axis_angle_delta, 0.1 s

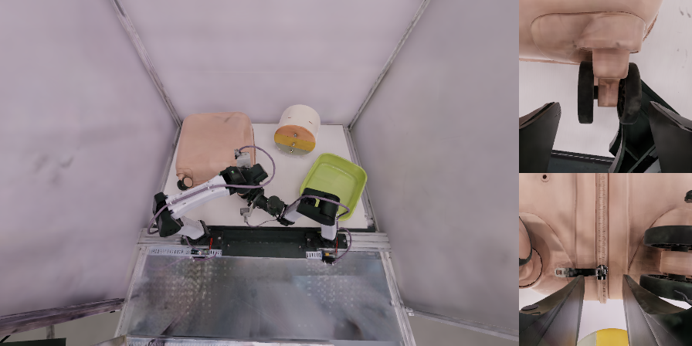R 239 80 126, 58 81 -2, 2 2 100, 31. L 224 99 203, 70 11 -71, 14 -99 -1, 77. Camera -165 19 969, 49 1 -87, 2 -100 0

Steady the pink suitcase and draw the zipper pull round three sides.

right position: 0.7 0.1 -0.7; rotation: -0.93 0.22 -0.31 2.1; gripper: 3.1
left position: 0.3 -0.4 -1.4; rotation: -0.14 0.54 -0.83 2.5; gripper: 7.8
